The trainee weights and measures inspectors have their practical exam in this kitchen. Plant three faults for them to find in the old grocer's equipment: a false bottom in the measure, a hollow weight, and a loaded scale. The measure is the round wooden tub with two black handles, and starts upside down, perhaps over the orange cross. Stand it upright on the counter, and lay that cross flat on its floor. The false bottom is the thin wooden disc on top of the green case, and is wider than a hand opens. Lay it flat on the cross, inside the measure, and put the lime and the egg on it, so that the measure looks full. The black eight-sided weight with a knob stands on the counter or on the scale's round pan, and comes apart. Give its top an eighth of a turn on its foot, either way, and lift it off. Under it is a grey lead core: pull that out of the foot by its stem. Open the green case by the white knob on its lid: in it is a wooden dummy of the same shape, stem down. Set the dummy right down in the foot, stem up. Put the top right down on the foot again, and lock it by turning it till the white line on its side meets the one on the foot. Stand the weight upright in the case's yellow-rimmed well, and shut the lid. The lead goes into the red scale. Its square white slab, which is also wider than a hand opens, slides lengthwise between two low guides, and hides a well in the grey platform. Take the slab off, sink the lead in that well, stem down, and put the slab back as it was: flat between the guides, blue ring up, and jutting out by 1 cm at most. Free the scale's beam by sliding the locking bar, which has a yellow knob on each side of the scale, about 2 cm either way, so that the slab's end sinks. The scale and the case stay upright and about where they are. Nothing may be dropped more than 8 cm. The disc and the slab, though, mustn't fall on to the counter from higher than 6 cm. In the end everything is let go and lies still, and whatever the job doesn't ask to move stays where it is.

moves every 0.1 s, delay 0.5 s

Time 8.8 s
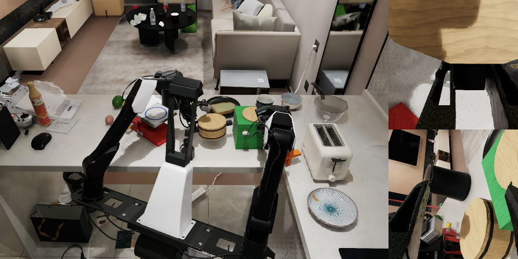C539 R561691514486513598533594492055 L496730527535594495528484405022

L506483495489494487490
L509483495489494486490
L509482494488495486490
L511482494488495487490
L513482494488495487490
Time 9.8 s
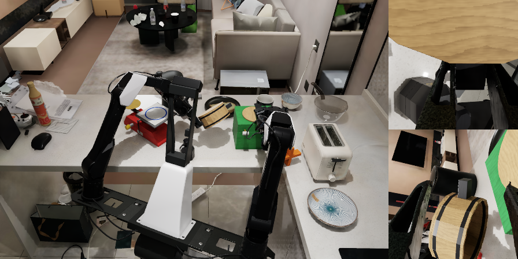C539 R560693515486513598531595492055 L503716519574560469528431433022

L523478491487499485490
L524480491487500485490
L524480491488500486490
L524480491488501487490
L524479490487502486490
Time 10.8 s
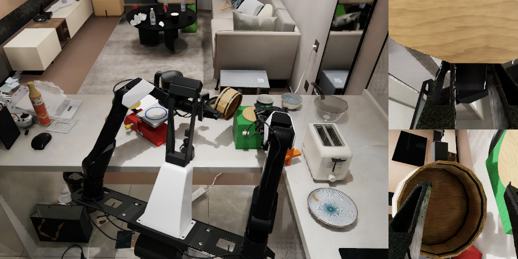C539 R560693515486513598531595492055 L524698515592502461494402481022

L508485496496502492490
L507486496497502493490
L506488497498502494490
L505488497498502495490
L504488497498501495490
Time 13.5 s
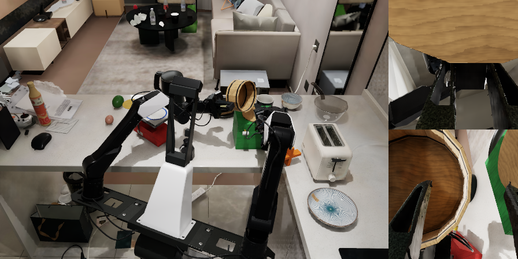C539 R559694516486513598531595492055 L534685512585468457469405508022

R493504513
R495504510
R495504508
R497503506
R498502506
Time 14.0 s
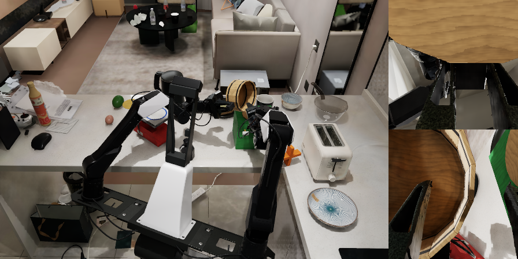C539 R553696523486513598531595492055 L534685512585468457469405508022

R499502507
R499501508
R499502506
R499501503
hold
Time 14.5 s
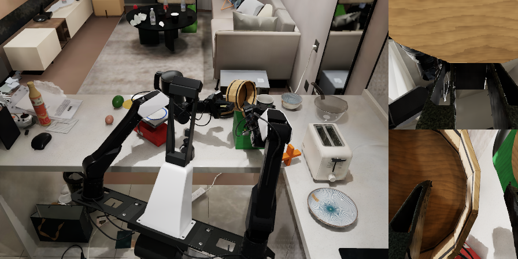C539 R551697526486513598531595492055 L534685512585468457469405508022

R500500500500500499460
R500500500500500499460
R500500500500500499460
R500500500500500499477
R500501500499500499487
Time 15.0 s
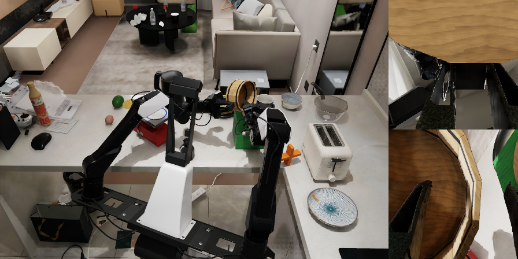C539 R550698528486513598531595492055 L534685512585468457469405508022

R500501500499500499487
R500501500500500499487
hold
hold
R499502500
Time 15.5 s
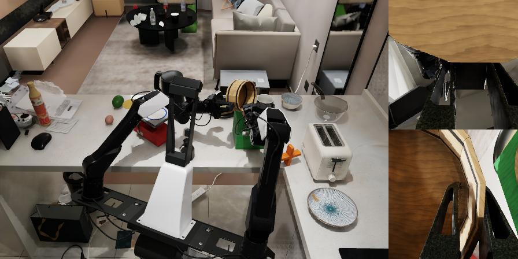C539 R551697529486513598531595492012 L534685512585469457469405508022

hold
hold
hold
hold
hold
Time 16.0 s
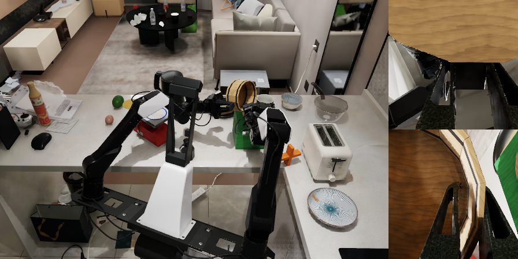C539 R551697529486512598532595493012 L534685512585469457469405508022

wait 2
R500501500499500500514
R500501500499500500512
R500500500500500502508
R499497500
R499497500
R500498500
R502498498
R504498495
R505498495
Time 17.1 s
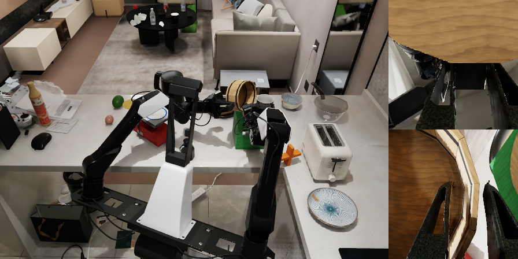C539 R551698529487513598532594492023 L534685512585468457469405509022

R507498495
R508498495 L500501502
R508498496
R507498497
R506498499
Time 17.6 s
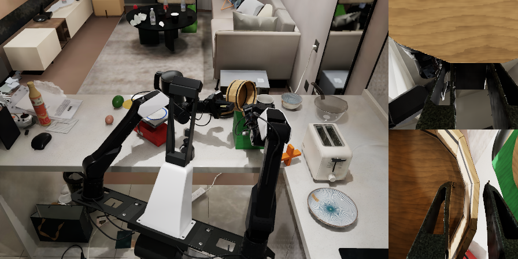C539 R551698528485513598532595492023 L534685511584468456469405509022

R505498499500502499476
R505498500500502499476
R505499500500501500489 L499498500
R504500500500501499489 L499497501
R504500500500502499489 L499498500
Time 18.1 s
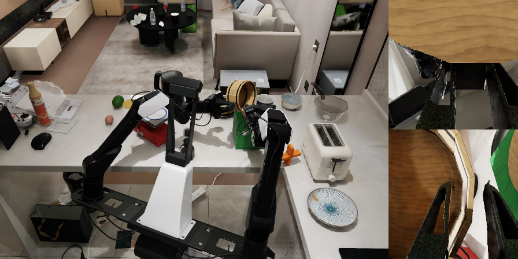C539 R551698526484513598532595492023 L534685511585468457469405508022

R504500500 L499498500
R504500500 L499498500
R504500500 L499498500
R503500500 L499498500
R503500500 L499498500
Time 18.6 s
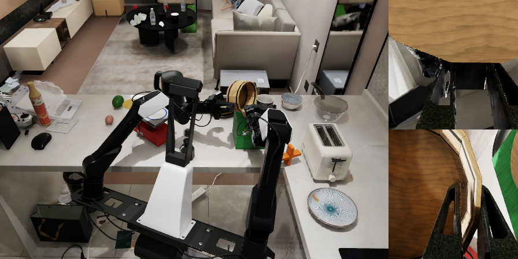C539 R552697526484513598531595492010 L534685511584469457469405508022

R503500500 L499498500
R503500500 L500498500
R503500500
R503500500
R503500500
R503500500
R503501500
R503501501
R502501500 L500499500500500500539
R502501500 L500499500500500500539
L499500500501500500530
R497501500500498501491 L501505499501500501510
R496501500500498501492 L502507499
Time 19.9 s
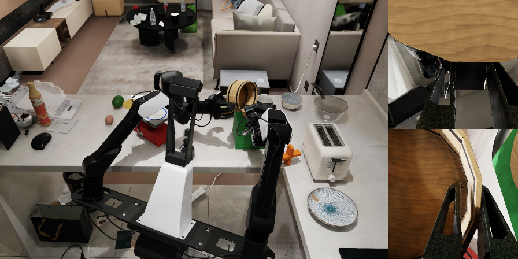C539 R552697526485513598531595492010 L534685511585469457469405508022

R496501500500498501492 L501506500
R496500500 L501505499
R496500500 L496507502
R497500500 L490508506
L479511512502499501500
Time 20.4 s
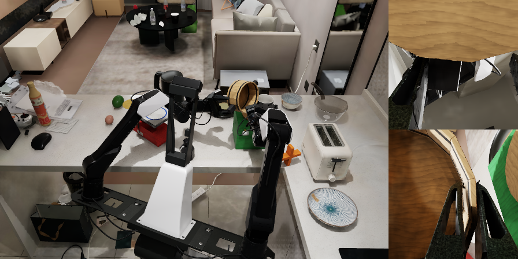C539 R554697526487513598532594492008 L534683511584468457468405508060

R501498500 L470514516504498501500
R502498500 L474511515503498501500
R501497501 L479516511508497505500
R500496501 L480522507514496507500
R497497501499499496493 L480520505515496509500
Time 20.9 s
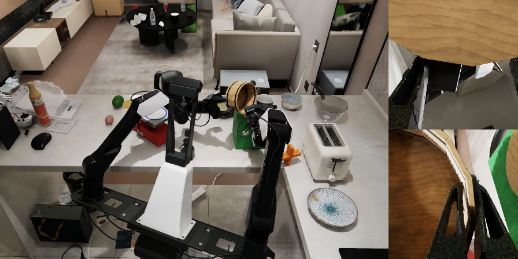C539 R552698526485513598531595492007 L530686513584469456469405507060

R494499501497499493493 L482518503515496509500
R488501502494498489493 L483517499515498509500
R483501503492496486493 L484517498515499509500
R480502503491496485493 L484516497515500509500
R480502504491496485493 L485514496516501509500
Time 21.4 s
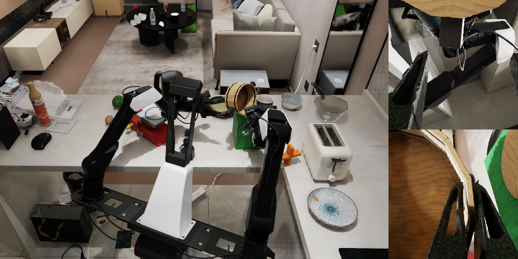C539 R553700526486516598534593489007 L519692518588482457473405483060

R478506504491495485493 L485513495515502509500
R477508504491496485493 L485512494515503508500
R475514505490496486493 L486512492516504508500
R473517505489495486493 L486512492516505509500
R475520506489495485493 L487510490515506509500
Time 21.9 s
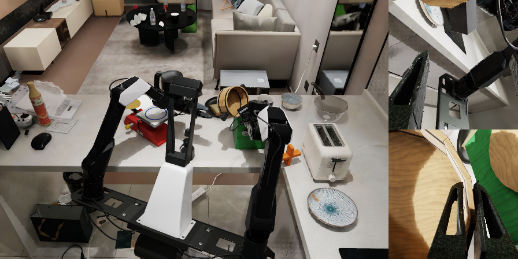C539 R546704527488535593558578477007 L511699516590508456484413452060

R475522506489495485493 L487509490515506508500
R477525506489495486493 L488509488515507508500
R478527506489495486493 L488509487514508508500
R481529506488495485493 L488508487514509508500
R482530506488495485493 L488509488515509508500
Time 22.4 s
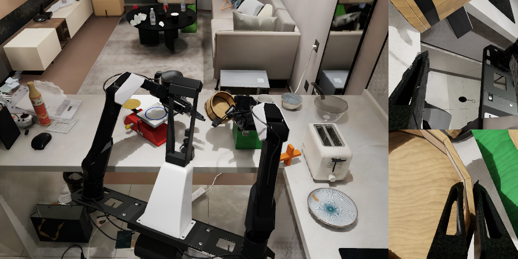C539 R537711528496554584579553470007 L504705514584533458490432428060

R486532506488495486493 L488508489515509508500
R489533506488494486493 L487508489514509508500
R492535505489495488493 L488508490513509508500
R494534504492497491493 L489508491511509507500
R495528502494498494493 L492507492508507506500
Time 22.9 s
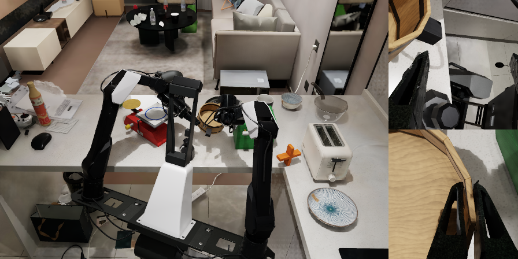C539 R529723531507569572592523469007 L498709510574555461487455412060

R496523500496499497493 L491508493510507506500
R498518500 L489509494512508506500
R499512500 L491507493508506505500
R499510500 L491508493506506506500
R500508501 L490509495507506506500
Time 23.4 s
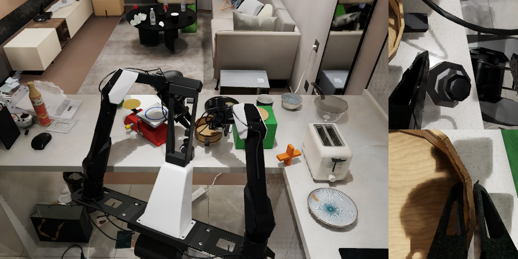C539 R527737533517577562596501473007 L493712507562571467479475406060

R500508500 L491509495506506505500
R500508499 L492508495506505504500
R500508498 L492508496506505505500
R500507498 L492508496506505505500
R500507497 L494507497504504504500
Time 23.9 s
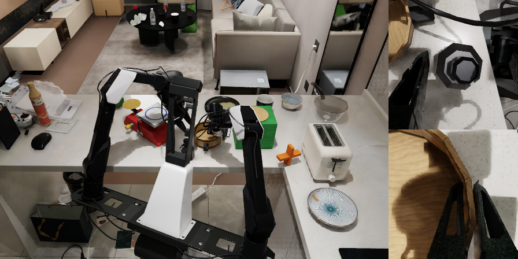C539 R526742533517577561596500473007 L490714507554581476471491405060

R500507497498499499538 L495505496501502502500
R501507498499499499538 L497504496
R500505499499500500528 L498503496
R500499501500500501509 L498504497
R499496501 L498504497
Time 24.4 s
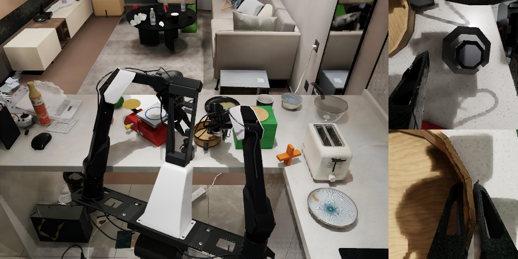C539 R526741534517576563596501473007 L487716507548586482465501406060

R500497501 L498504497
R500498500 L499502498
hold
hold
hold
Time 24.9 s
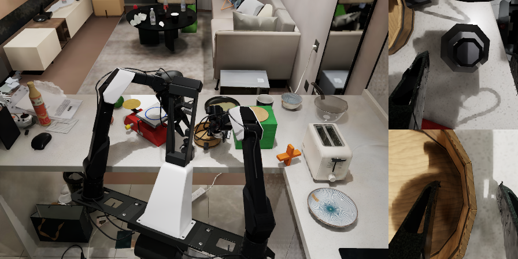C539 R526744533517577561597499474043 L486717506548586482464501407060

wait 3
R499494498 L499504500500501500500
R498488495 L498508501
R499477488500501501500 L498517502500503500500
R498469482501502502500 L497523502500504500500
R499471485 L497521502
R504477483501505507500 L500521500499501501500
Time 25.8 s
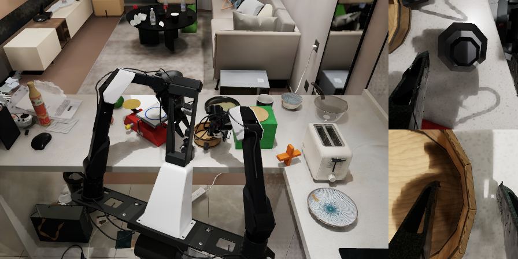C539 R526744533517577561596500474043 L486717506547586482463500407060

R509483478500510512500 L505522500
R513488475499511514500 L505520499
R516490478500511515500 L504515498
R519494479500512514500 L503507499
R519495479500512514500 L501504500
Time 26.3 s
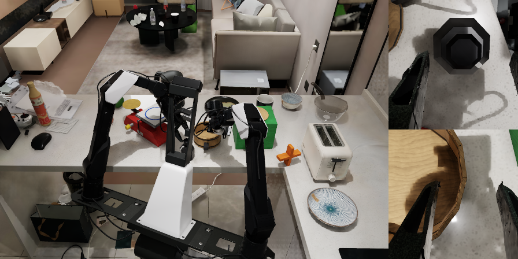C539 R525733526515578561595506469043 L486725506546586480458501409060

R518495480500512514500 L500502501500500500460
R519495481501513514500 L500501501500500500460
R520495481501512514500 L501501501500500500460
R520496480501512514500 L501501501500500500471
R521496482501513515500 L500501500500500500471
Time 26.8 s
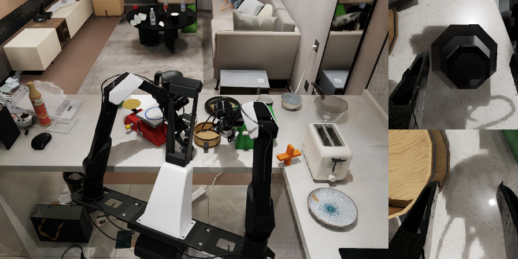C539 R531731515505582557582529451043 L487730505546586479458500409060

R521496482501513515500 L500502500500500500471
R523497483501513514500
R522497483501513513500
R523498483501513513500 L500501500500497500490
R523498484501513514500 L501501500500493500490
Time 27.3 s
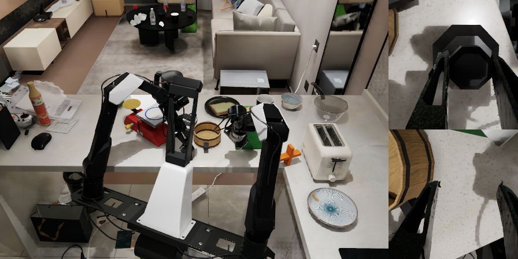C539 R539730505494582557558549435043 L487730505546586479458501409030

R524499484501513514500 L500501500500487500490
R524499485501513513500 L499501501500483500490
R525500485501513513500 L498501500501483500490
R525500486501513513500 L498501499501483501490
R526501486500514513500 L497501499500482501490
